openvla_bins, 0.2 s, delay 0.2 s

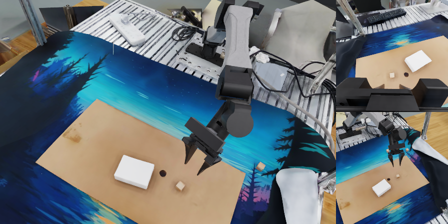R 72 150 639, -57 80 16, -71 -58 40, 42. Camera 680, 10 -60 -79

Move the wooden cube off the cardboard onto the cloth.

128 127 128 129 127 128 158
